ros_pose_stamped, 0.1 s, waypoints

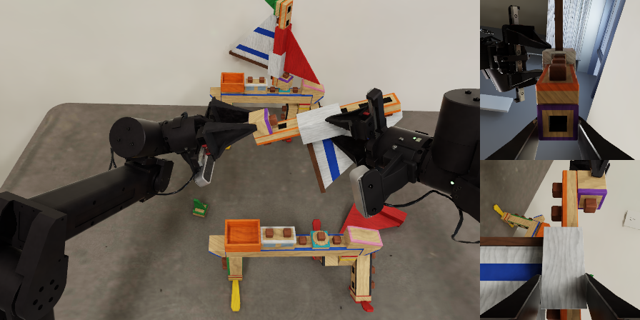R 361 -135 375, 72 59 -35, 15 37 92, 35. L 388 -4 363, -3 -96 29, 99 -7 -13, 31. Camera 6 11 716, 65 0 -76, 2 -100 1
right_pose: {position: {x: 0.3614, y: -0.1349, z: 0.3754}, orientation: {x: 0.280, y: 0.774, z: 0.488, w: 0.290}}
right_gripper: {position: 0.0349}
left_pose: {position: {x: 0.3877, y: -0.0043, z: 0.3627}, orientation: {x: 0.398, y: 0.444, z: -0.613, w: 0.519}}
left_gripper: {position: 0.0312}

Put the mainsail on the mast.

right_pose: {position: {x: 0.3588, y: -0.1127, z: 0.3694}, orientation: {x: 0.274, y: 0.778, z: 0.492, w: 0.280}}
right_gripper: {position: 0.0000}
left_pose: {position: {x: 0.3882, y: -0.0043, z: 0.3624}, orientation: {x: 0.401, y: 0.442, z: -0.613, w: 0.517}}
left_gripper: {position: 0.0000}
